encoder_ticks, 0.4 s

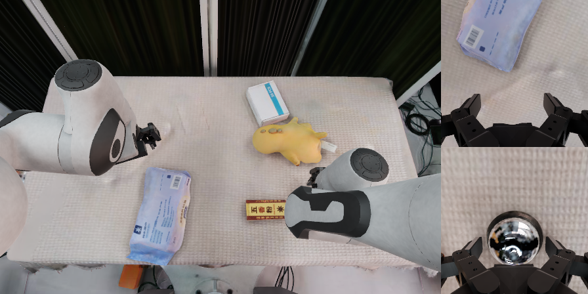R joints -1 8 -4 -163 4 171 37, 350 -284 22, 0 0 -100, -100 0 0, 85. L joints -2 -1 -4 -145 -1 144 112, 457 198 143, 0 -1 -100, -30 95 -1, 85. Camera 192 -3 845, 36 -2 -93, -1 -100 2
2039,2142,2006,188,2094,3998,2466,85,2020,2039,2000,403,2039,3685,3317,85

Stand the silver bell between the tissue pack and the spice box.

2041,2136,2004,184,2093,3997,2467,85,2025,2035,1999,412,2051,3672,3296,85
